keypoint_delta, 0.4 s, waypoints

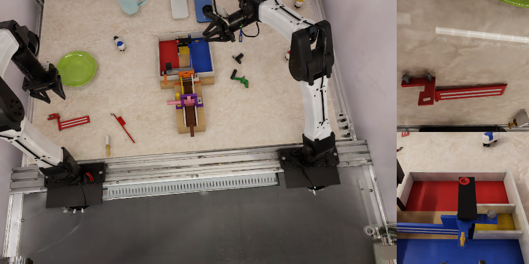R 27 804 585, -86 48 -16, -12 13 98, 24. L -482 821 358, 12 93 -34, 96 -2 27, 48. Camera 912, 0 96 28, 100 0 0

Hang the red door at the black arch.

R500501500501499495500500504 L498496485499496486489491486
